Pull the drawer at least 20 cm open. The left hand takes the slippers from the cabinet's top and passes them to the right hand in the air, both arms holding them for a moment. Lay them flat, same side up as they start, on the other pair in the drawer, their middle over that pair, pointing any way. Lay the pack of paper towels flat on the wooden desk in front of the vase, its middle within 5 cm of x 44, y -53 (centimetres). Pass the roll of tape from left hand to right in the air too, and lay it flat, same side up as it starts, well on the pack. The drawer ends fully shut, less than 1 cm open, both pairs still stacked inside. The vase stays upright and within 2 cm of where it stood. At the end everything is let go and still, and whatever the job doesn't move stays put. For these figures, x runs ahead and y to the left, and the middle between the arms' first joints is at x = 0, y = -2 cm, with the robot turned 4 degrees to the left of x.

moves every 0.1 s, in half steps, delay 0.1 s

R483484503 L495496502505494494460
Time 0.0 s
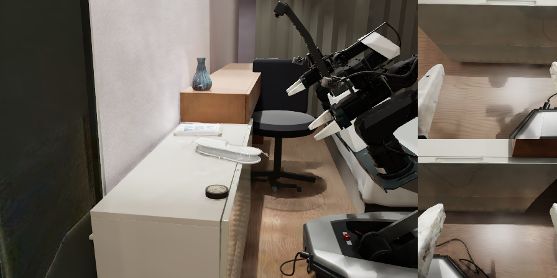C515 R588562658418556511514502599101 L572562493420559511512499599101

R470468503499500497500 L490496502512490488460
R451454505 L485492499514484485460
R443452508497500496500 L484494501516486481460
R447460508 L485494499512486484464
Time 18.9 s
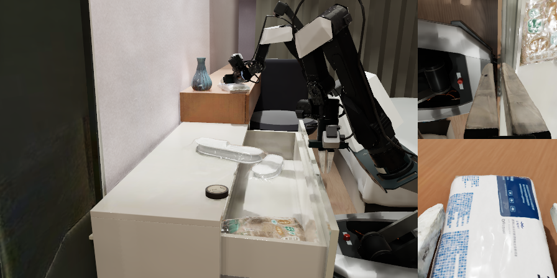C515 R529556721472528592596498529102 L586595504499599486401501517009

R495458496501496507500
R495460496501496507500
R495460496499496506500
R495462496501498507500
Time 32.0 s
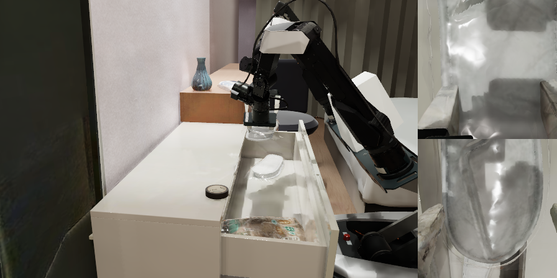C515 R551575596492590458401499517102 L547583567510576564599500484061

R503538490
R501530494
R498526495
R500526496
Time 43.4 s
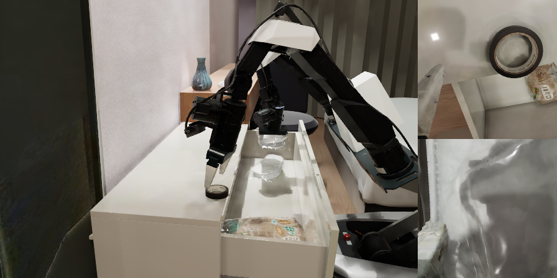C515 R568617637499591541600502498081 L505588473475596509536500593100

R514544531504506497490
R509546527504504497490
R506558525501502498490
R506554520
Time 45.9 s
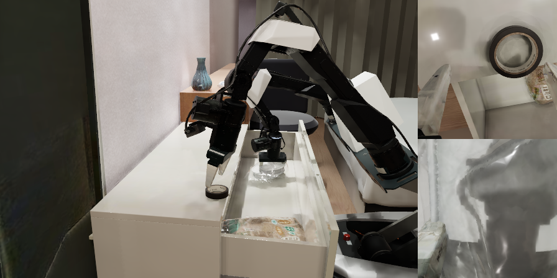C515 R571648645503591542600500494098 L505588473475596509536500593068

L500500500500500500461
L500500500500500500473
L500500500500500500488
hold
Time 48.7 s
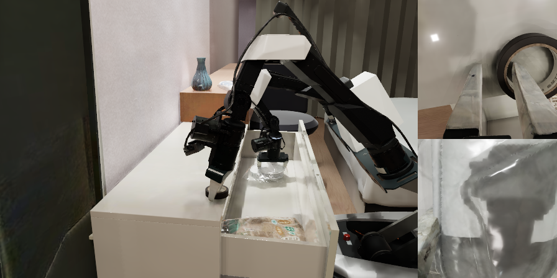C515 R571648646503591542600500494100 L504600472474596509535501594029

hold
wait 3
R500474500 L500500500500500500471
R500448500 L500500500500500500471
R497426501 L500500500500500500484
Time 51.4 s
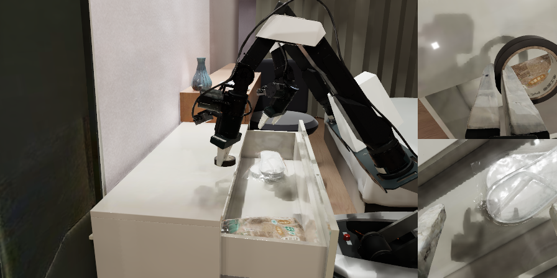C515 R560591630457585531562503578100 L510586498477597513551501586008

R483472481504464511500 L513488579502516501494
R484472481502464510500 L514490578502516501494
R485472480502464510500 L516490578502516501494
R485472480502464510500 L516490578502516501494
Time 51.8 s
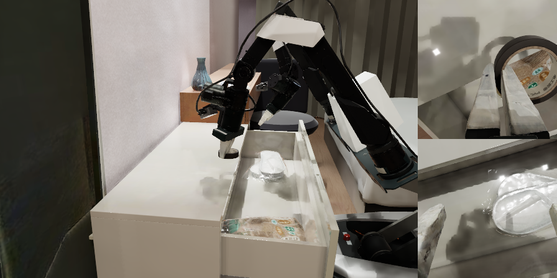C515 R556586626445581521539503592100 L512585512479597514559501581008

R486474478502464510500 L514492578504516500494
R485474480501464512500 L514492578503516499494
R485476480498466513500 L515494576500516500494
R485480480498466513500 L516494578502516501494
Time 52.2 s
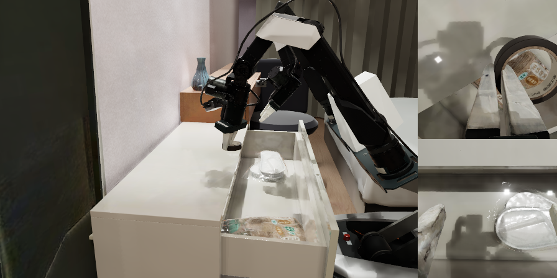C515 R553581620435576504509503600100 L515583528480596517568501574008

R485482480498466513500 L516494578503516499494
R485484480498466513500 L514496578501516498494
R484484481497466512500 L514496578501516498494
R484486481496466513500 L514496578503516499494
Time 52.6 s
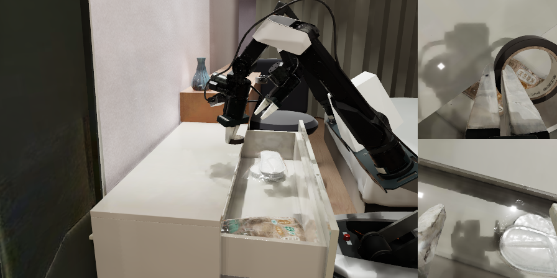C515 R550577614430570484482504598100 L518582543482596519575501567008

R482488482495468515500 L515494576503516499494
R482492482496468513500 L515494576500514500494
R484494481494468513500 L516496578500514500494
R483494481494468513500 L516496578503516499494
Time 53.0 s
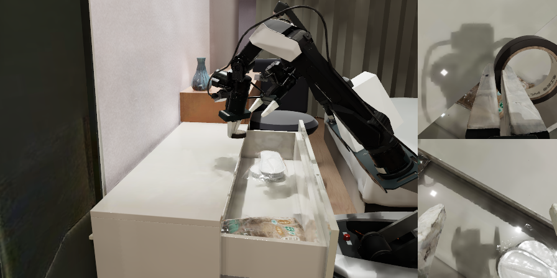C515 R546574609430560463457506590100 L520581557484596521581501559008

R483496481494468513500 L517496577501516498494
R483496481494468513500 L515494576500516500494
R480494482494470513500 L514496573502514501494
R481494484497474512500 L512498563502512501494
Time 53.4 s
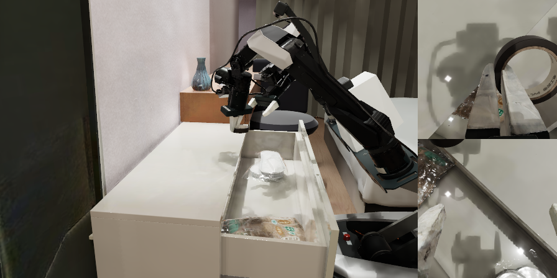C515 R543572604436552443436505577100 L523580571486596523586500551008

R485498489498480508500 L508498548500510500494
R489500490497482507500 L506496538500508500494
R491500491497484505500 L505496531
R490500493497486505500 L505498527500506500494
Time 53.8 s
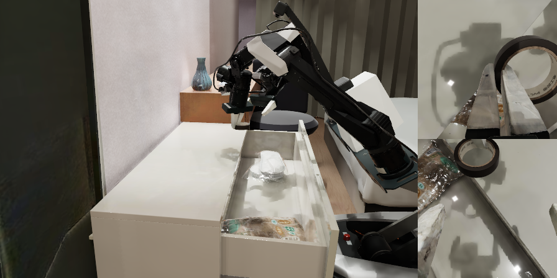C515 R541572601441547434427502568100 L525580578487596524588500547008

R493498492498488504500 L505498522
R495502496499492502500 L502500514
R497500496499492502500 L503498512500504500494
R497500496499492502500 L503498512
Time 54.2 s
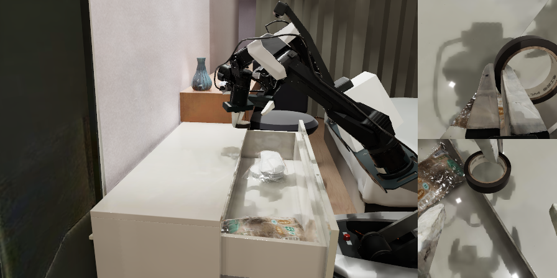C515 R540571599445544428421501561100 L525580582488596524589500545008

R495500496498492504500 L503498517
R495500496498492504500 L504500515501504498494
R496502498 L502500510
hold
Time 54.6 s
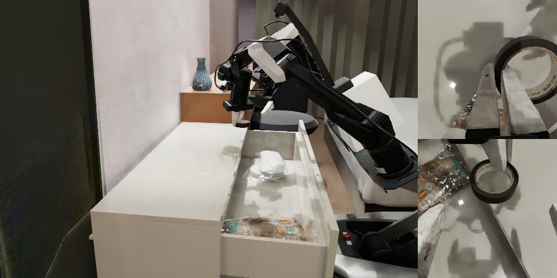C515 R539571598448541425418500557100 L526580584488596524590500544008

hold
hold
hold
hold
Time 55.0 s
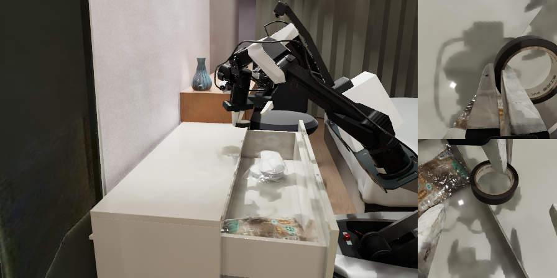C515 R539571598448542425418500557100 L525580584488596524590500543008

hold
hold
R491508487500500500486
R482518473500500500486
R480526464501500498491
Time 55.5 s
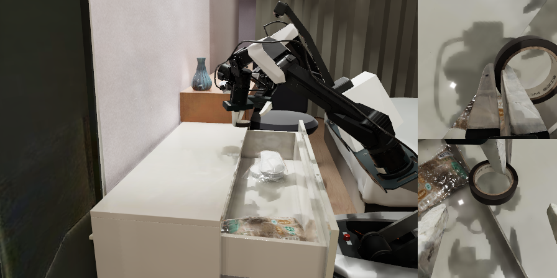C515 R538572597448542426418500557092 L526580584488596524590500543008

R479524461
R486512473
R487510476
R486510478
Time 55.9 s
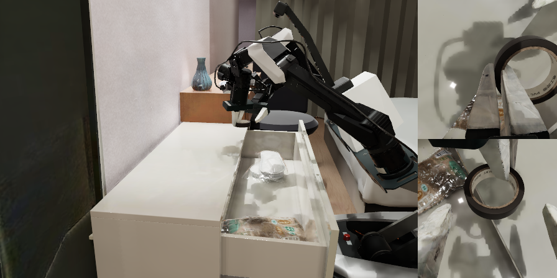C515 R534577592448543426418500557087 L526580584488596524590500543008

R487512476
R493510483
R492506485
R491504487
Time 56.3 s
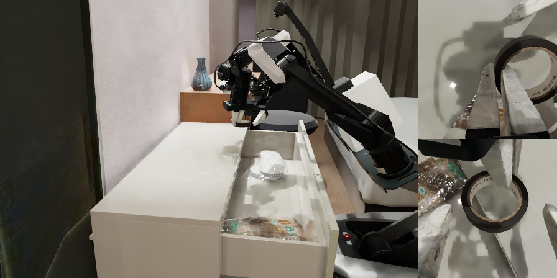C515 R532579589448543426418500557087 L526580584488596524590500543008

R492506485
R493508486
R493508486
R494504488
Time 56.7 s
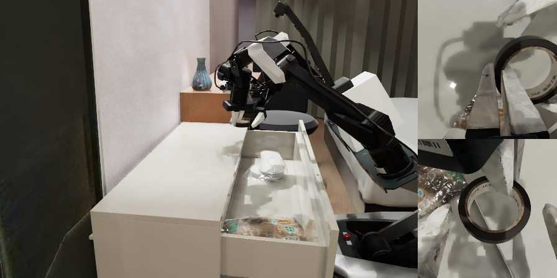C515 R530580587448543426418500557087 L526580584488596524590500543008

R497502492
R500500496
hold
hold
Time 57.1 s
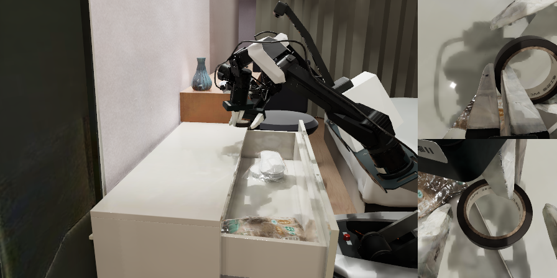C515 R530581586448543426418500557087 L526580584488596524590500543008

hold
hold
R501500498499500502460
R500500500499500502460
R502500501500498500460
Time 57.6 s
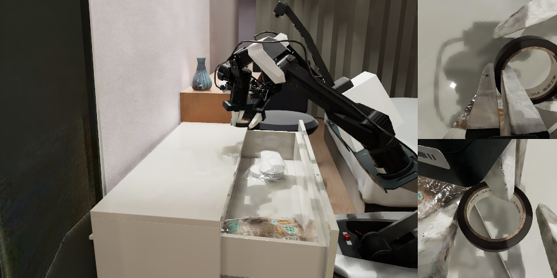C515 R530580585448542426418500557068 L525580584488596524590500543008

R499500502500500500460
R500500500500500500460
R502500501500500500460
hold
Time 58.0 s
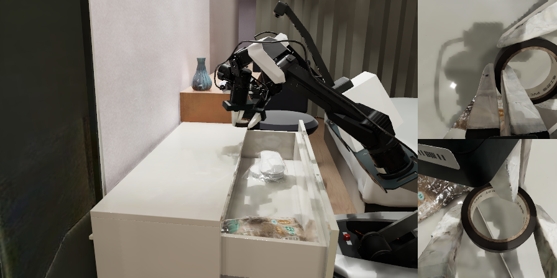C515 R530580585448542425418500557062 L525579584488596524590500543008

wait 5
L500500500500500500514
L500500500500500500511
L500500500500500500509
hold
hold
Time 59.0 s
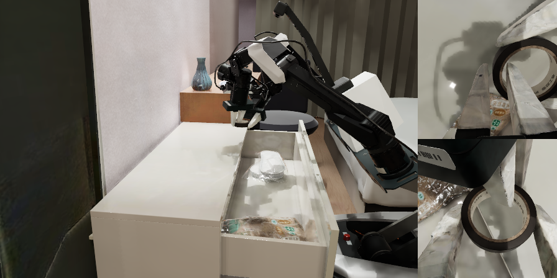C515 R530580585448542425418500557062 L526580584489596524590500543017

hold
L503474493
L507450486
L528460469498494499500
L541478455498488499500
L554498444495490497500
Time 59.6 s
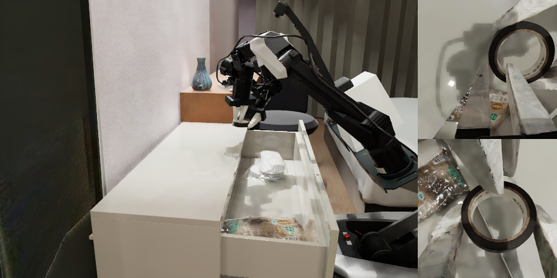C515 R530580585448542425418500557062 L530574580489597523589499546018

L554506446495490496500
L554510446495490496500
L555512444495490497500
L538506463496492498500
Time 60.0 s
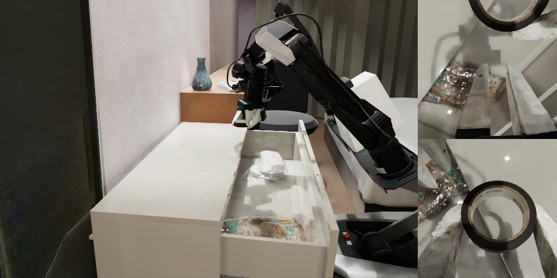C515 R530580585448542425418500557062 L541577569490598518585499552018

R502494510500504500490 L538506463497492496500
R503488521500508500490 L542510458496490498500
R505484527500510500490 L553512445495490497500
R501484521499508502490 L538508463497492496500
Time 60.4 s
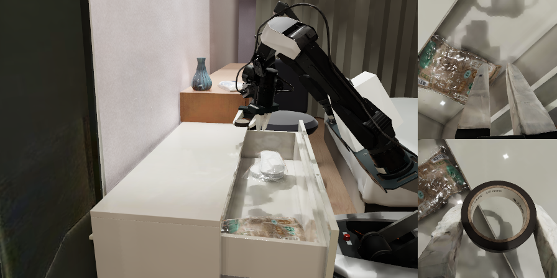C515 R531580587447543427419500559062 L548579563492599515582499557018

R502482528500512500490 L538508463497492496500
R505478540500516500490 L544512459496488498500
R506470547499518502490 L554514446495490497500
R503478535499514502490 L538508463496494498500
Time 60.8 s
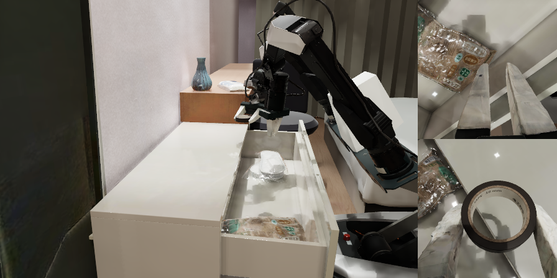C515 R532576593440543432425500566062 L556582555493599511578498562018

R505478536499514502490 L535508464496492498500
R507476545500518500490 L542510458497488496500
R507468554499522502490 L554514448495490496500
R504476537499514502490 L537508464496494498500
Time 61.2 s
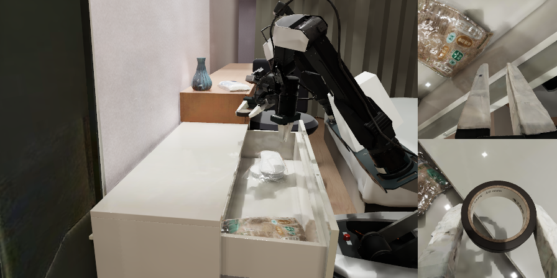C515 R533572601433543439433500574062 L565585546495600508574498567018

R507478537499514502490 L537508464496492498500
R507476545500518500490 L545512457496488498500
R508470553502522501490 L554514448497490496500
R504476537501514503490 L538510463497494496500
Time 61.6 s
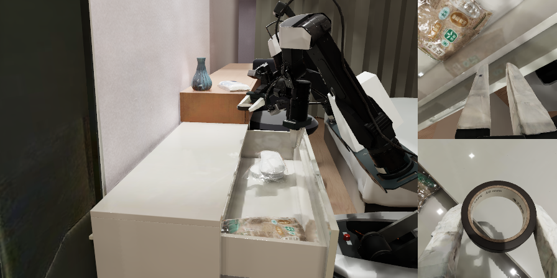C515 R534568609426543448442500582062 L573587538497600504569499572018

R506478538499514502490 L538512467498494499500
R506476552498520499490 L548518465498492499500
R507470559500522500490 L556520456495492496500
R507466563501524503490 L558524466496496498500
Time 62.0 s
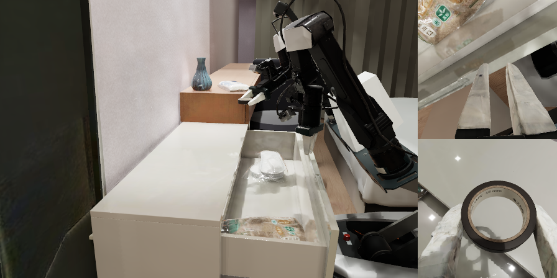C515 R536563619419543459454500589062 L584591530500600501565499576018

R507468570499526502490 L560530477
R505474555499522502490 L552526485498502499500
R503474559502522501490 L544532486
R504474566500524500490 L542540491
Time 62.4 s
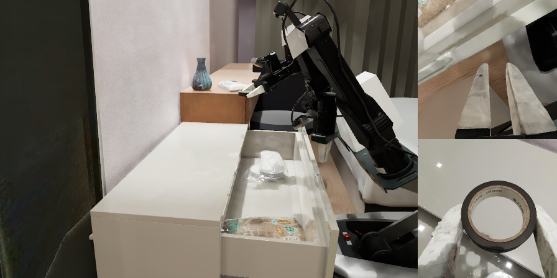C515 R537558630414543472468500595062 L593596527500600502564499577018

R502472561499522502490 L536536490
R501472563501524503490 L515540492
R500474569502526501490 L496544500
R498474561501522503490 L490540497
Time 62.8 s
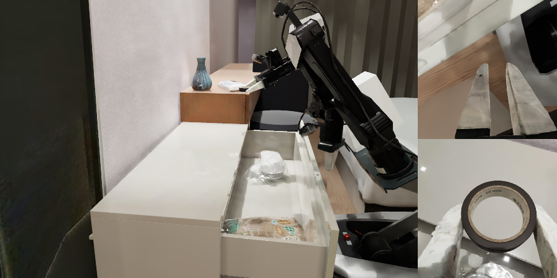C515 R538555641411544484482500598062 L597603527499600502565499576018

R497474563501522503490 L478524496
R496476569500524500490 L462510502
R494476564501522503490 L460504505
R495474566503524504490 L452500508502492501500
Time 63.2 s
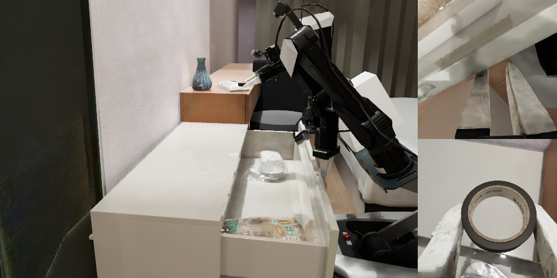C515 R537550655410543499499500600062 L593607526502600500566499575018

R497478572502526501490 L440500509503492504500
R496478564502522501490 L438502510502490510500
R495480566502524501490 L428502512501488512500
R493482574502526501490 L424500515503488508500
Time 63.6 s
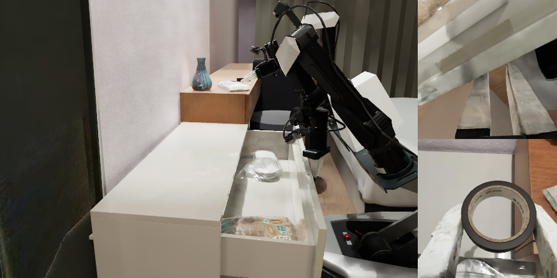C515 R537548667411544513515501599062 L584608528500600501565499576017

R493482565504522502490 L432498512504486506500
R492488567504522502490 L422496514504484511500
R492494572500524500490 L415496515504482511500
R493498570501524498490 L421496513505482509500
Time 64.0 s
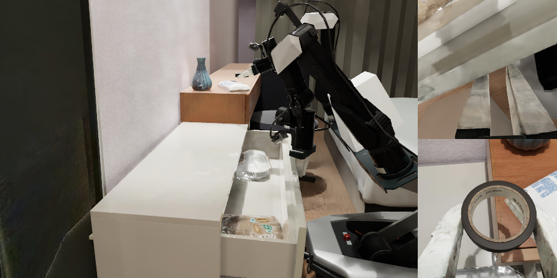C515 R535545680413542527530500595062 L573608530499600502559499581017

R489500570503522499490 L413496514506482512500
R487502574500522500490 L411496515504482511500
R490506568500522500490 L419496512504484511500
R488506567502522501490 L416496513504484511500
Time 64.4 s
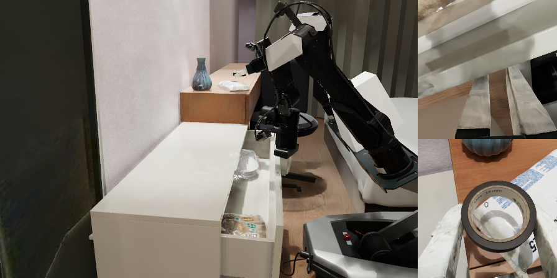C515 R534545693419543539544500590062 L559607532494600504551500586017

R486508571500522500490 L413498514504484511500
R485508568500520500490 L420498510504486511500
R489508561501518498490 L421498511504486511500
R491508551501516498490 L429498510505486509500
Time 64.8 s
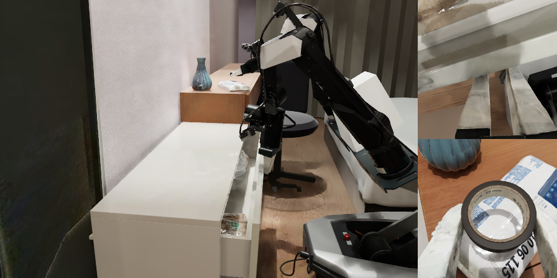C515 R531546703424542549554501584062 L547607535490599505545500589017

R490506544500514500490 L440498509504488506500
R492506536500510500490 L449498505502490505500
R495504524500508500490 L465498503500492504500
R499508517 L471500501500492504500
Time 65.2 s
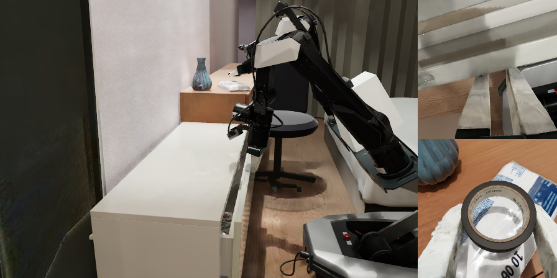C515 R530548711428542556561500579062 L537606536486599506539500592017

R497510510 L475500501501494503500
R498512508 L478500500
R499512506 L475500501503494504500
R499510506500502500490 L472500502502494505500
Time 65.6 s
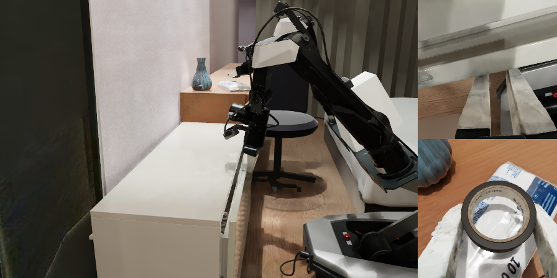C515 R529549713429542556562500579062 L535607537486599506538499593017

R499512506 L471498501502494505500
R497512505 L471498501502494505500
R498508504 L476498500502494505500
R501504503 L483498499500496504500
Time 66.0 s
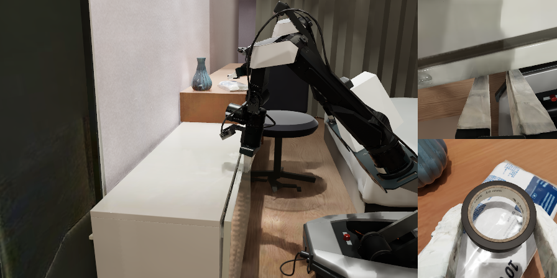C515 R529551714429542557563500578062 L531607537485599507536499593017

L489498499
L491498500
L492498498
L492498498
L492498498
L492498498
L494498499
L496498500
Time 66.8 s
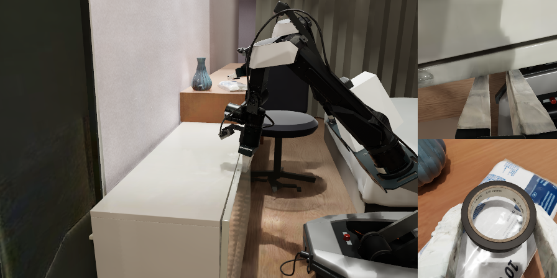C515 R529551714429542557563500578062 L531607537484599507535499594017

L496500500
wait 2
R501506498
R501512498
R503514499
R503516499
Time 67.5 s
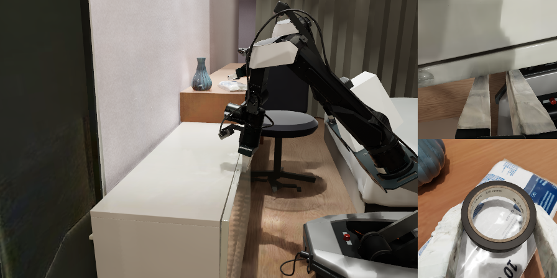C515 R530552714430542557563500578062 L531607537484599507535499594017

R501516498
R501514498
R502514501
R500514500
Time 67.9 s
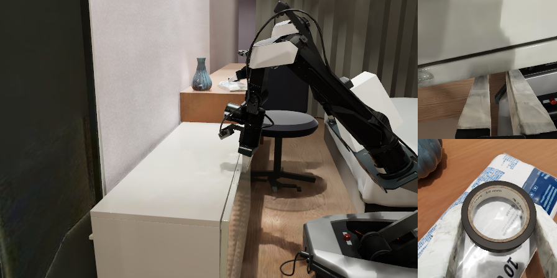C515 R530554714429542557563500578062 L531607537484599507535499594017

R500518500
R501520498
R501518498
R503524499
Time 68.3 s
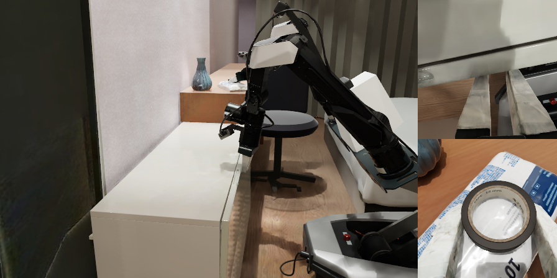C515 R530556714429540558563500578062 L531607537484599507535499594017

R503520499
R503520499
R500500500500500500490
hold
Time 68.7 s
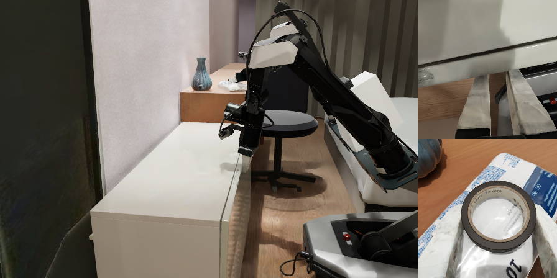C515 R529556715428539558563500578062 L531607537484599507535499594017

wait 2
R502502501500500500519
R500502500500500500519
R501504498499500497517
R500504500
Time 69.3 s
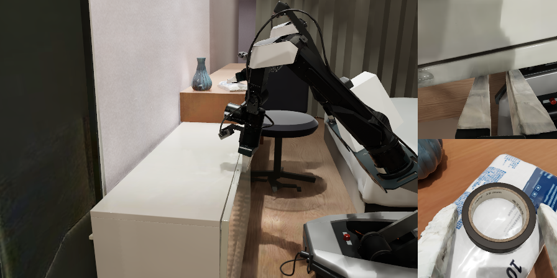C515 R529556714428539558563500578079 L531607537484599507535499594017

hold
hold
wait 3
R507482495 L515492496
R511462490 L532486493
